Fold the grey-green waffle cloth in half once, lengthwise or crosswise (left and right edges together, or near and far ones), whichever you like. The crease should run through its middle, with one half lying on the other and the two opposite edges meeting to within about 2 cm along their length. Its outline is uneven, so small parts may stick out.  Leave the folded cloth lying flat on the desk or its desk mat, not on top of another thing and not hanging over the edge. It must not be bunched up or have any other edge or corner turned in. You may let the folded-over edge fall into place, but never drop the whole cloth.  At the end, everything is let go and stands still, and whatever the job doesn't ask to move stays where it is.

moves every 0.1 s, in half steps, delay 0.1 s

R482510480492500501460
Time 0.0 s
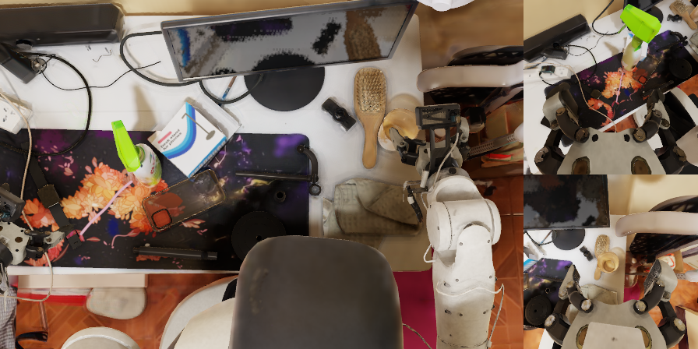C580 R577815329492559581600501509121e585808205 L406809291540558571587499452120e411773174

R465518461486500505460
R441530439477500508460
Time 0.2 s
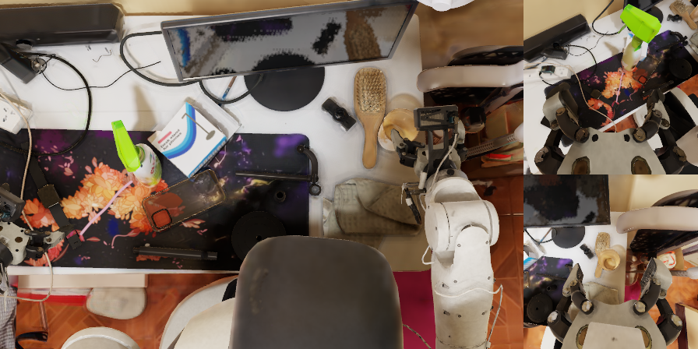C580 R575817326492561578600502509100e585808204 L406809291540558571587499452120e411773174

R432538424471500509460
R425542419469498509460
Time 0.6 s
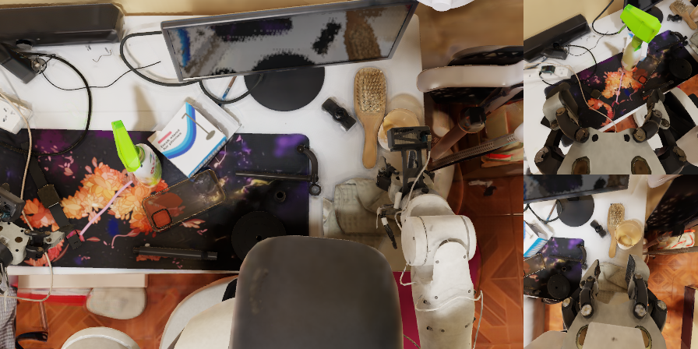C580 R562825311488576564599510507042e581809200 L406809291540558571587499452120e411773174

R429554421467500511492e497496484
R432560424465498509500
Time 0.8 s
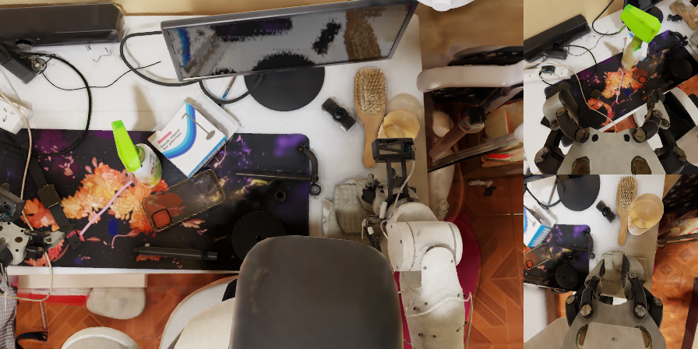C580 R553831302484583553599516505029e579808198 L406809291540558571587499452120e411773174

R434564428465498509500
R436570428463500511500
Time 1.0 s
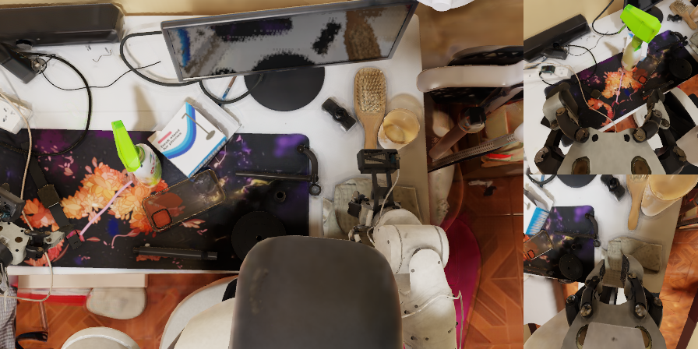C580 R548836296482587545598519503029e580808198 L406809291540558571587499452120e411773174

R442574431463498509500
R464560451472496504500
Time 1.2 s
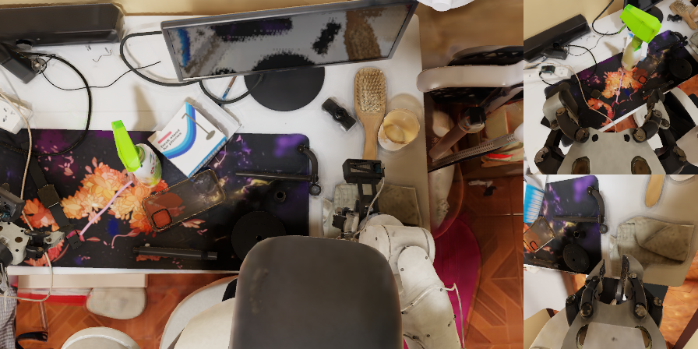C580 R541843289478592533597524500029e587807200 L406809291540558571587499452120e411773174

R473544467480498504500
R489522487492498501500
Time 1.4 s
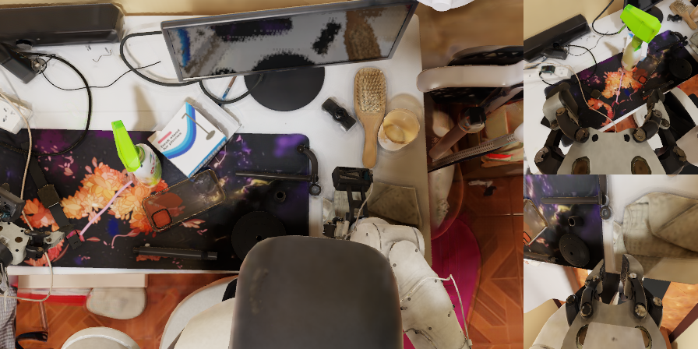C580 R538849284476594524597525498029e591806203 L406809291540558571587499452120e411773174

R494508495
hold
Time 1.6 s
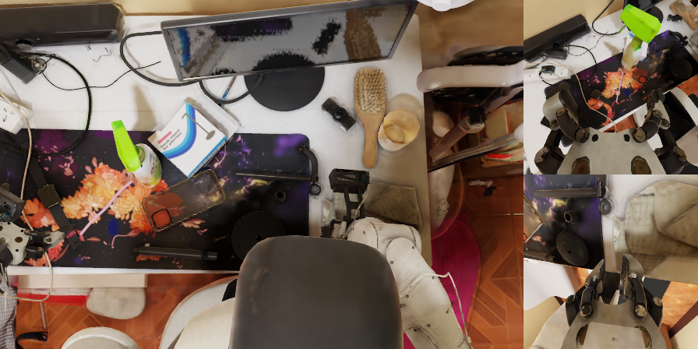C580 R537851283475594522597526498029e591806203 L406809291540558571587499452120e411773174

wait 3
R495514512496500500500
R492530523494500497500
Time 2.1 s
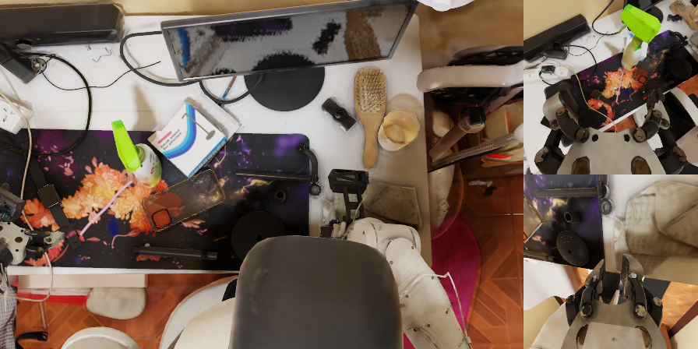C580 R537851283475595521597526498029e591807204 L406809291540558571587499452120e411773174

R492536527494498497500e506502545
R492534525496498496500e514498543
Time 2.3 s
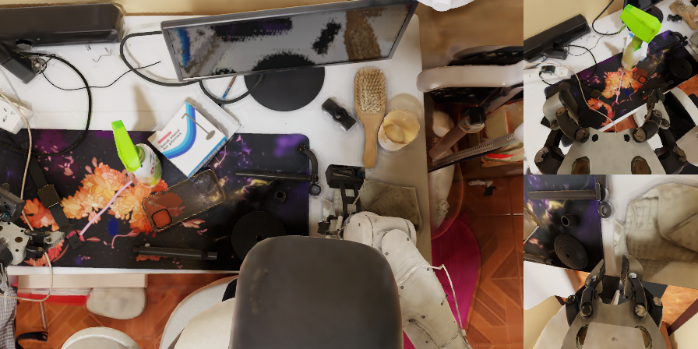C580 R535855285476595519597525498029e590807207 L406809291540558571587499452120e411773174

R500526518
R499522510498498498500
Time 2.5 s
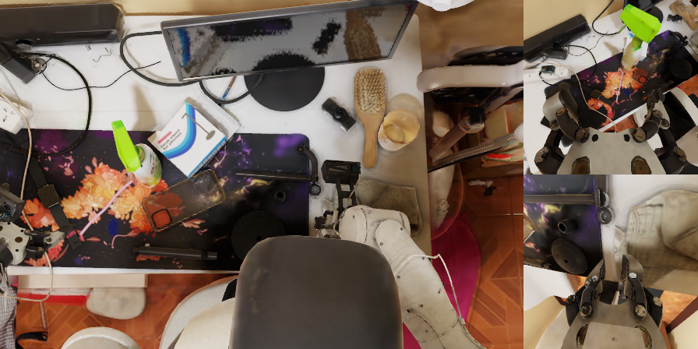C580 R535858288478596518597523498029e591807211 L406809291540558571587499452120e411773174

R499520506496498498500e512496521
R497518506e516494525
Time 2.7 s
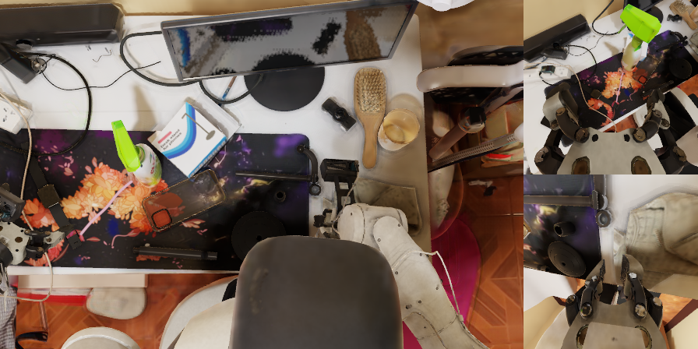C580 R535860288477596517597523499029e591807212 L406809291540558571587499452120e411773174

R503516508
R501514506498500498500
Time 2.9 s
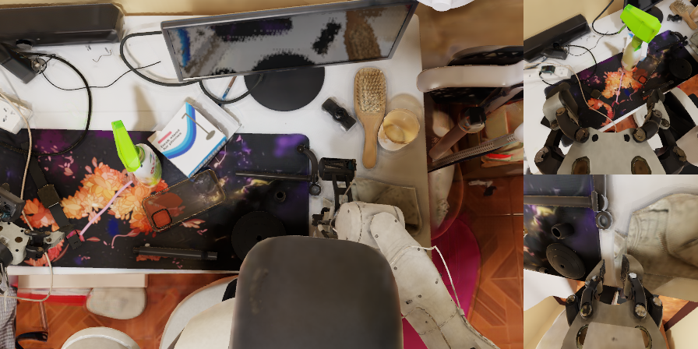C580 R534862289478596516597522499029e593807215 L406809291540558571587499452120e411773174

R502510504
R500508502e513494517
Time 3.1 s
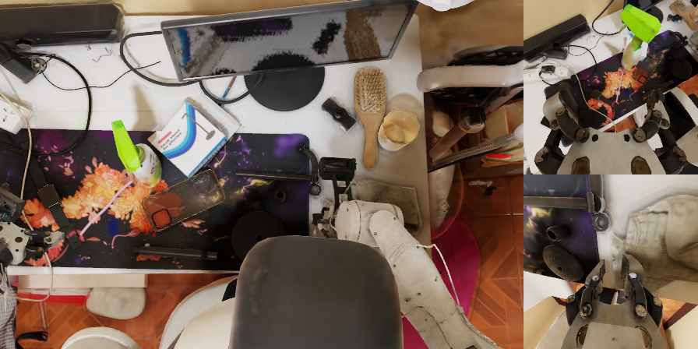C580 R535863289479597515598522499029e593807216 L406809291540558571587499452120e411773174

R500512502498500498500e517492518
R506512503
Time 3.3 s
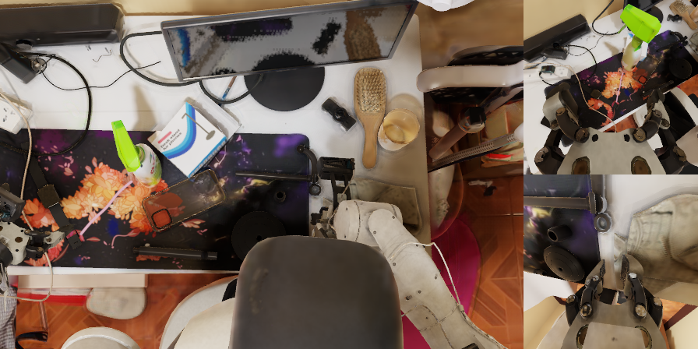C580 R534864289479597515598521498029e594806217 L406809291540558571587499452120e411773174

R502506502
hold
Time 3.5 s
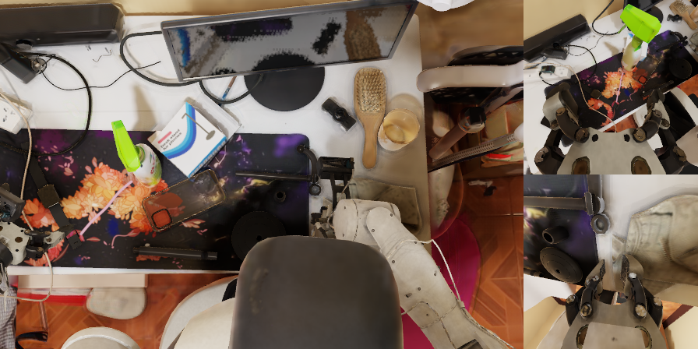C580 R534865289479597514598521499028e594806218 L406809291540558571587499452120e411773174

hold
hold
R502502500500500500472
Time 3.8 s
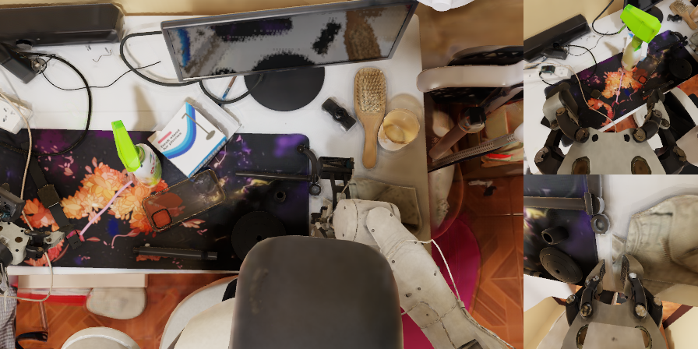C580 R534865289480597514598521499028e594806218 L406809291540558571587499452120e411773174

R502504500500500500472
R500502500500500500484
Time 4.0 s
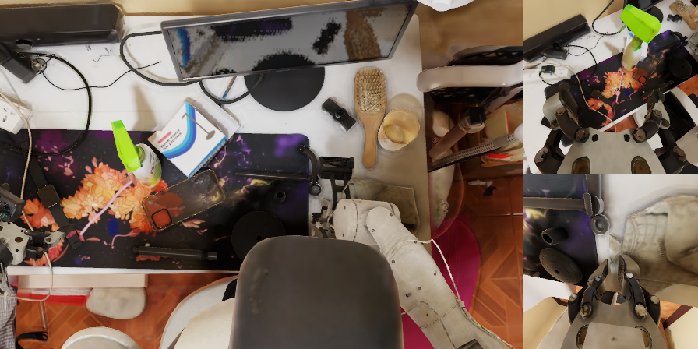C580 R535865290480597515598521499013e594806218 L406809291540558571587499452120e411773174

R500500500500500500492
R500500500500500500492
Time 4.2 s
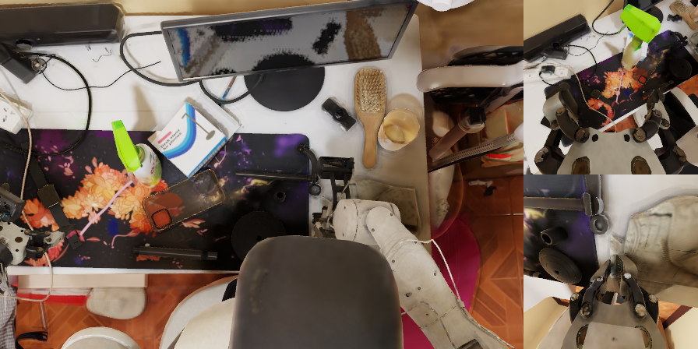C580 R535865290480597515598521499008e594806218 L406809291540558571587499452120e411773174

R500500500500500500492
R502482500499500508492
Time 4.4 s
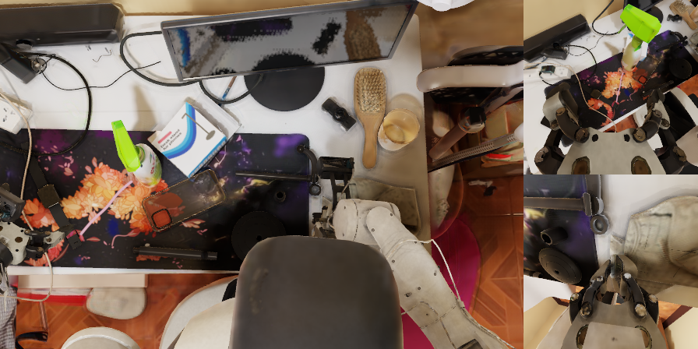C580 R535865290480597515598521499008e594806218 L406809291540558571587499452120e411773174

R504462498500500518492
R516442503502500526492
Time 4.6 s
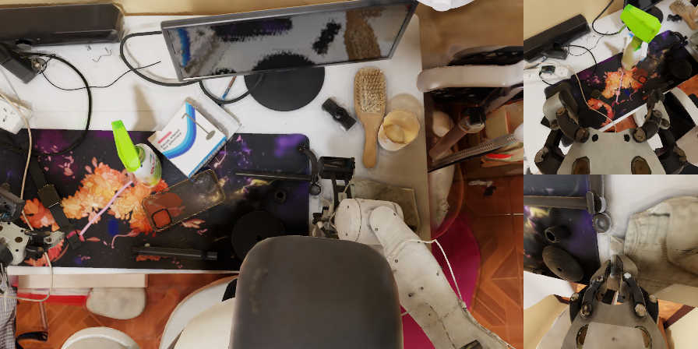C580 R534863289475596514597525499008e595806217 L406809291540558571587499452120e411773174

R524432502501500532492e554476481
R538430505501502534492e562470477
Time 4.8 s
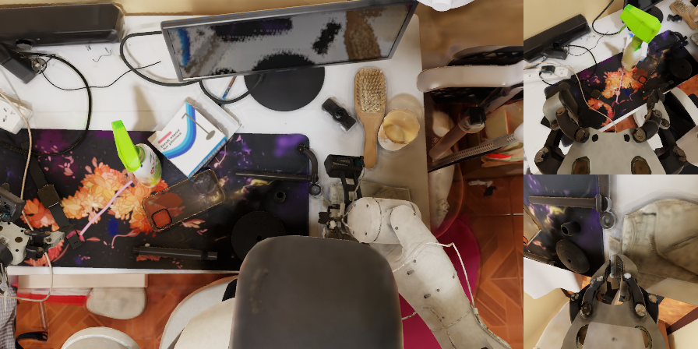C580 R535857289465593514593536499008e599804214 L406809291540558571587499452120e411773174

R550436506501502530492
R558446507501502530492
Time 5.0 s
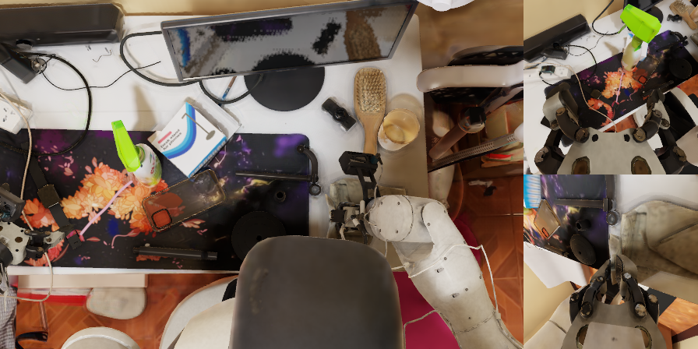C580 R539848289451586514587550499008e605801211 L406809291540558571587499452120e411773174

R564454504501502532492e549466464
R574468503501504532492e553460467
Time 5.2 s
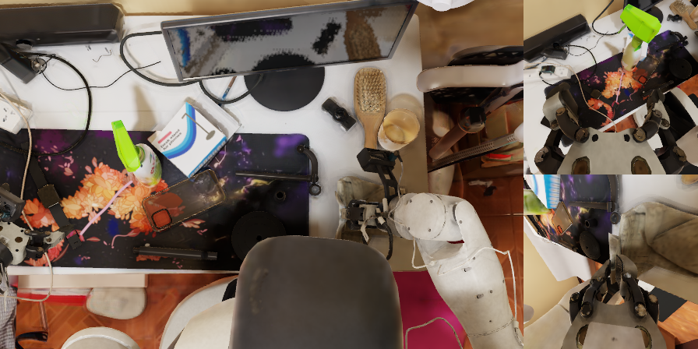C580 R544842290439578514579561500008e609798208 L406809291540558571587499452120e411773174

R582482503500504528492
R558494501498504518492
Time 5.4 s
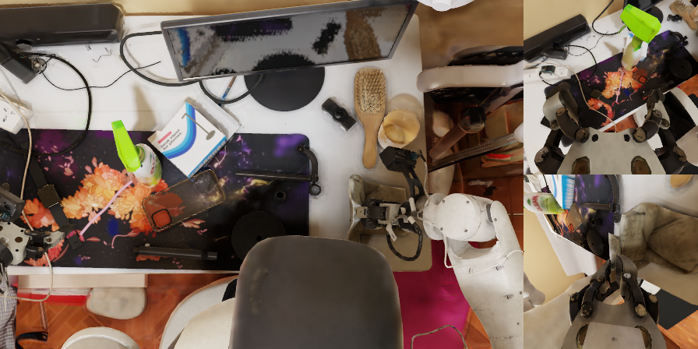C580 R550840290433573514574568500008e613796205 L406809291540558571587499452120e411773174

R558502501500502518492e529474489
R564506498500500526492e535470495
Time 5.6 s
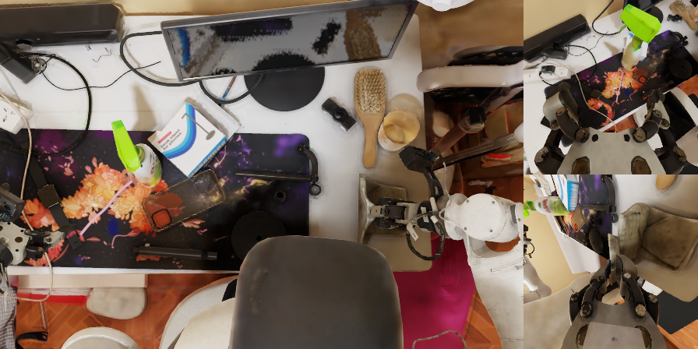C580 R555839290428568515568573500008e615794204 L406809291540558571587499452120e411773174

R564514500498504518492
R558522501498502518492
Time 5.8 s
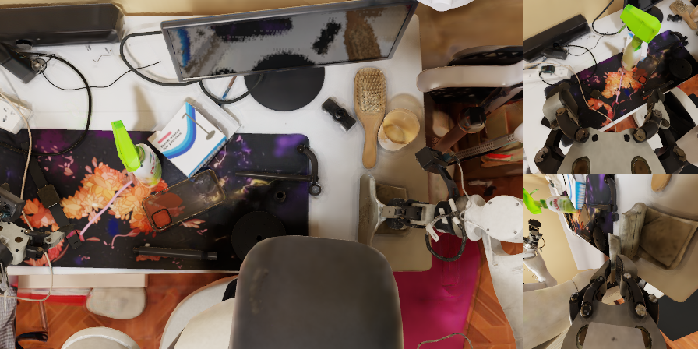C580 R561840290422561515562579500008e618791203 L406809291540558571587499452120e411773174

R558528499500500526492e515490517
R552526505498504520492e520484520
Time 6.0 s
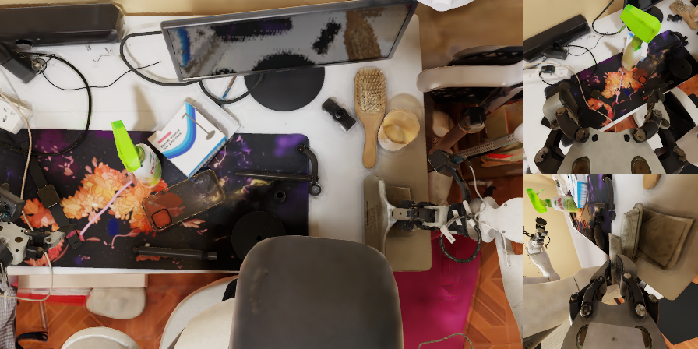C580 R566842289417554514555583501008e618790204 L406809291540558571587499452120e411773174

R544532502497502516492
R536532503500500518492
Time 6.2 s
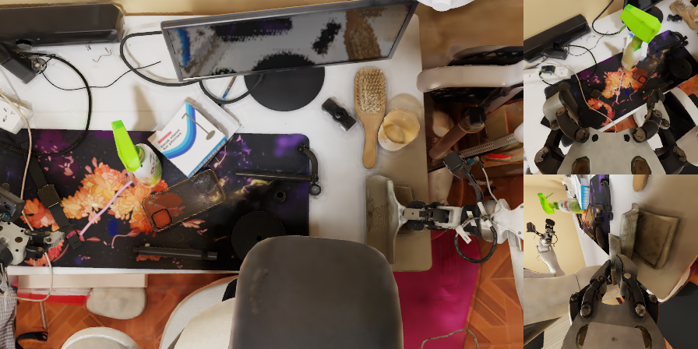C580 R572845289413547514548588500008e619790207 L406809291540558571587499452120e411773174

R532532505500502518492e501502534
R524524506499502514492e507494533
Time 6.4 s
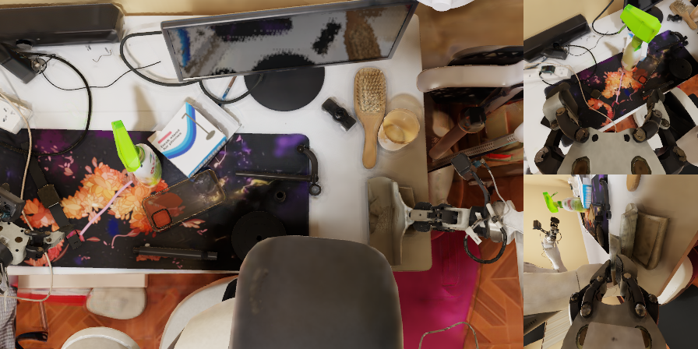C580 R574848289411542515543590500008e619790209 L406809291540558571587499452120e411773174

R522524502497502510492
R514520503499502508492
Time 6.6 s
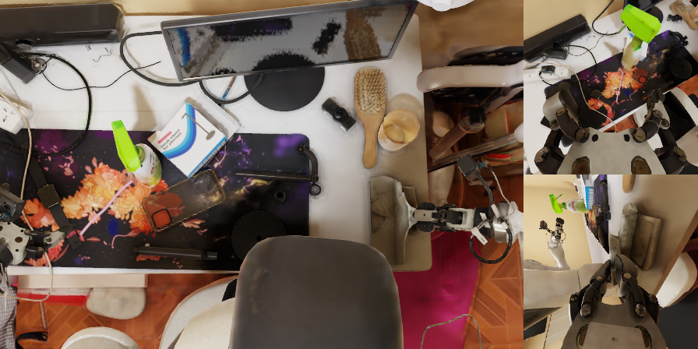C580 R577850289409539515539592500008e620790212 L406809291540558571587499452120e411773174

R508516503501500508492e504496524
R506512505501500506492e510490525
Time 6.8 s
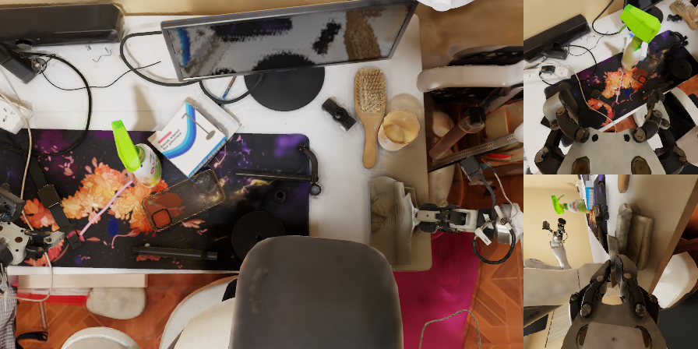C580 R578852289408535515536593500008e619790214 L406809291540558571587499452120e411773174

R510514501500500504492
R508510503
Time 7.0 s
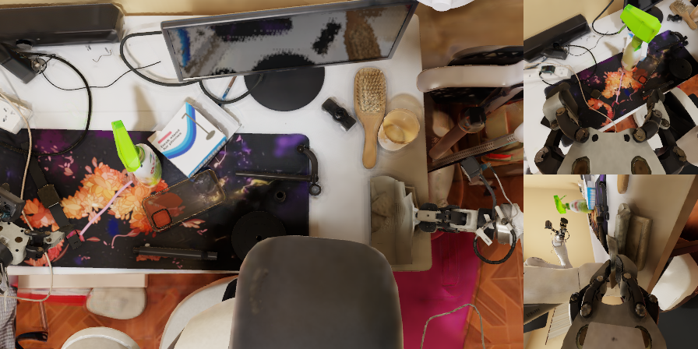C580 R579854289407534515534594500008e620790216 L406809291540558571587499452120e411773174

R504510502499500506492
R504508504499500506492e506492525
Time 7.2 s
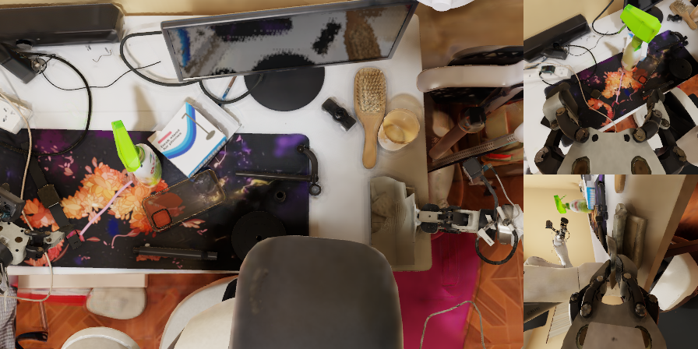C580 R580855289407532515533594500008e619790218 L406809291540558571587499452120e411773174

R502506504e511488517
R504504500
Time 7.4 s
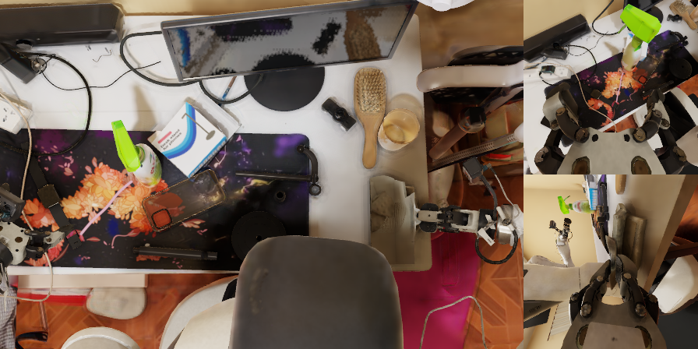C580 R579855289406530515530595500008e619790220 L406809291540558571587499452120e411773174

hold
hold
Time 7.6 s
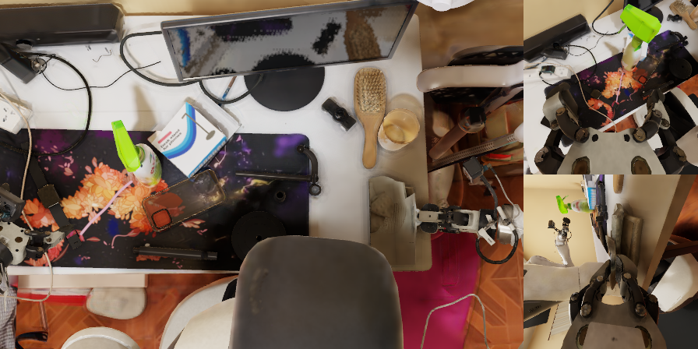C580 R580856289406531515531595499008e620789220 L406809291540558571587499452120e411773174

hold
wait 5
R502498500500500500530
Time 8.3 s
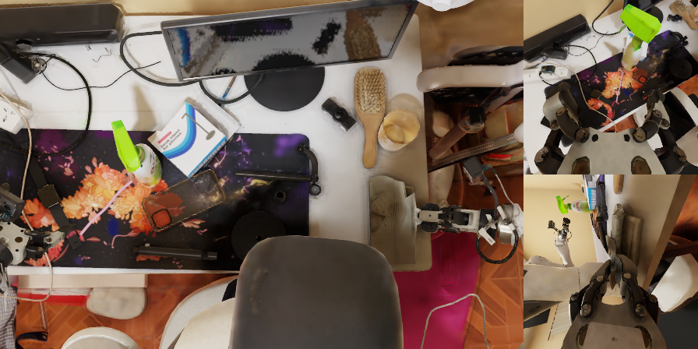C580 R580856289406531515531595499008e620789221 L406809291540558571587499452120e411773174

R504498500500500500530
R520492500501500492524
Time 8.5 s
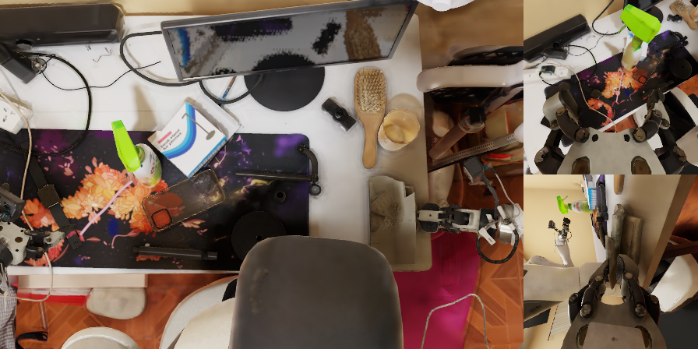C580 R580855290406531515531595500032e620789220 L406809291540558571587499452120e411773174

R534484499499500484506e541456490
R549468496500500476500e560430479
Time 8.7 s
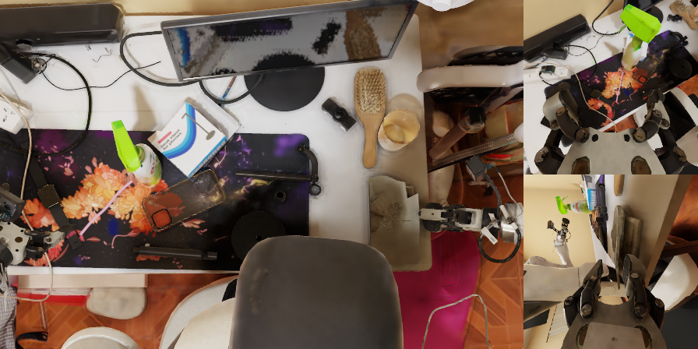C580 R583854290408535516536593500037e624785219 L406809291540558571587499452120e411773174

R555456491499498470500
R549444490499498470500
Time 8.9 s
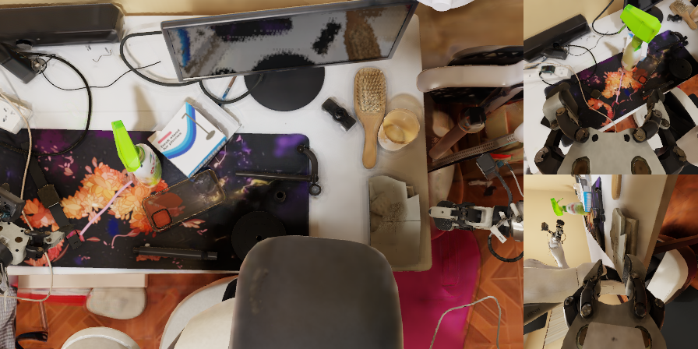C580 R587850290411542516542591500037e628779218 L406809291540558571587499452120e411773174

R539436491498498472500
R521460494499498484500
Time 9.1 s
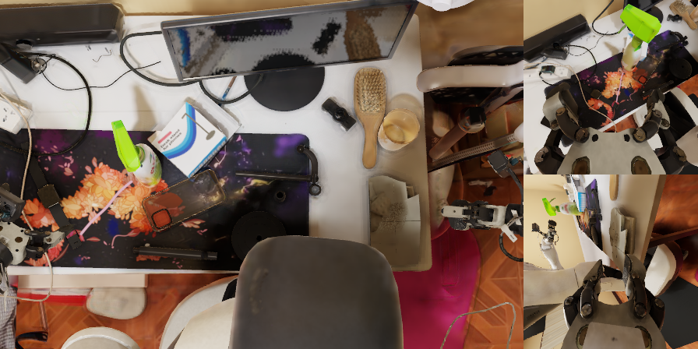C580 R592844290415551516551586499037e633771215 L406809291540558571587499452120e411773174

R507488495499498494500
R499504494
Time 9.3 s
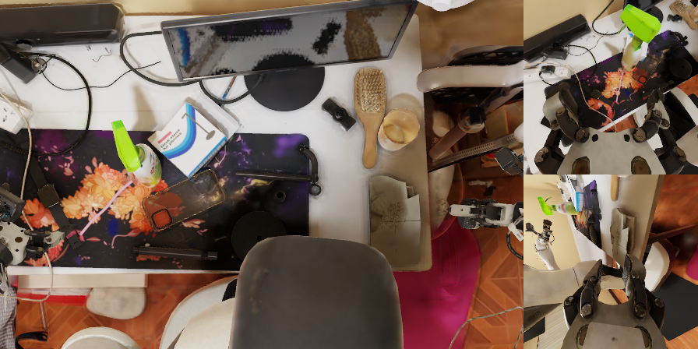C580 R594841290418555516555583500037e636766213 L406809291540558571587499452120e411773174

R500504496
R502504496
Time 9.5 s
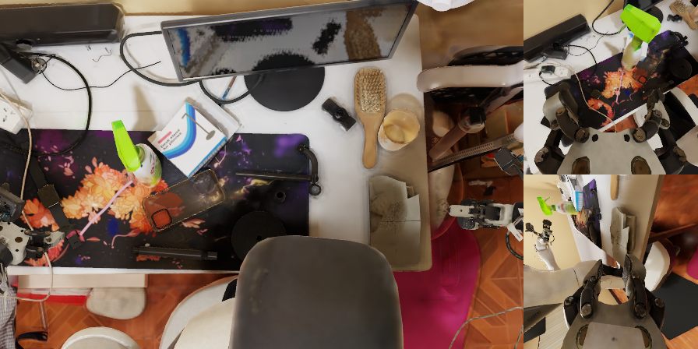C580 R594841290418555515555583499037e636766213 L406809291540558571587499452120e411773174

R502504496
hold
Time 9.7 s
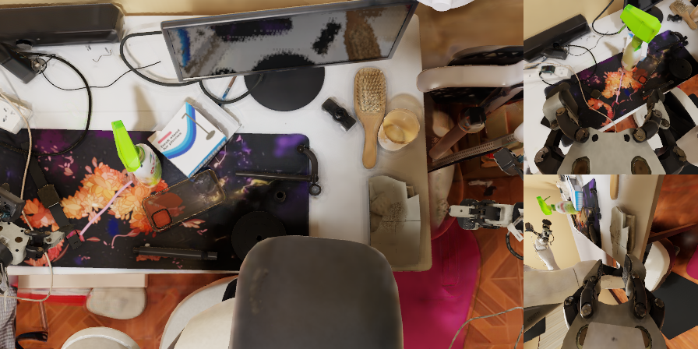C580 R594841290418555515556583499037e636766213 L406809291540558571587499452120e411773174

hold
hold
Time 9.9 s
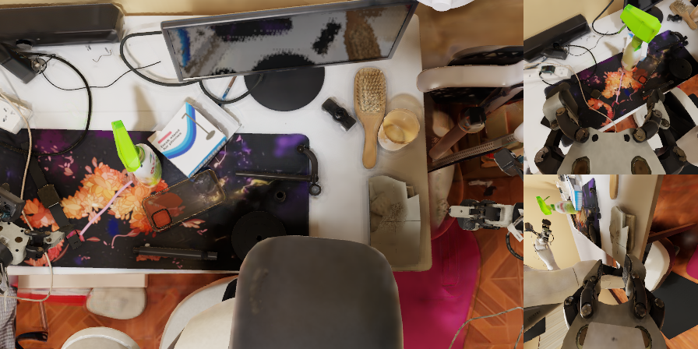C580 R594841289418555515556583499037e636766213 L406809291540558571587499452120e411773174

hold
hold
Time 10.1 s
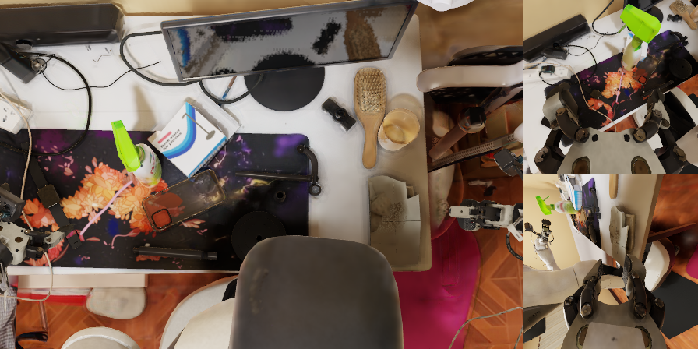C580 R594841289418555515556583499037e636766213 L406809291540558571587499452120e411773174

hold
hold
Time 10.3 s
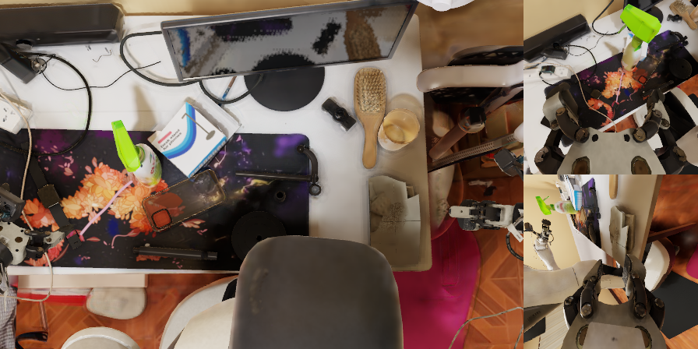C580 R594841289418555515556583499037e636766213 L406809291540558571587499452120e411773174

hold
hold
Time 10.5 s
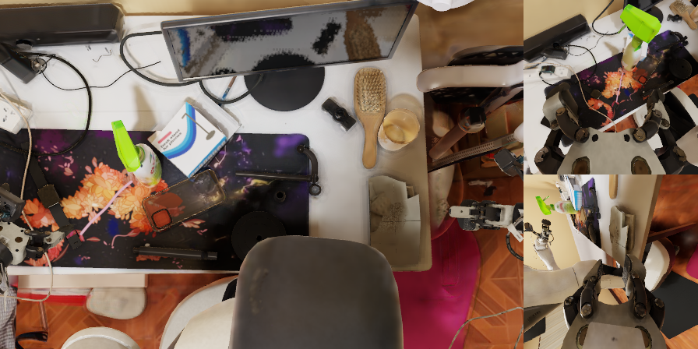C580 R594841289418555515556583499037e636766213 L406809291540558571587499452120e411773174

done
